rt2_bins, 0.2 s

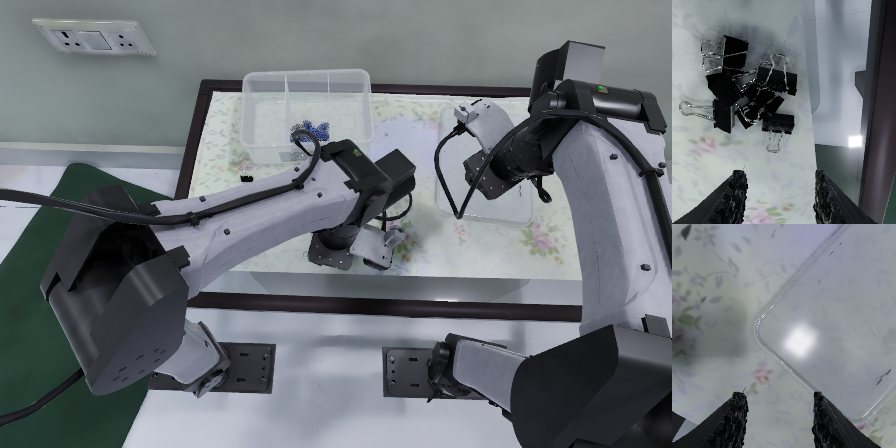R 301 -239 170, 32 6 -95, 57 -81 14, 34. L 194 5 83, 1 15 -99, -98 18 1, 36. Camera 6 -13 662, 38 1 -93, 3 -100 0

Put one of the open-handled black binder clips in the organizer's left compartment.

0 124 121 133 124 133 134 161 126 123 126 132 127 120 156
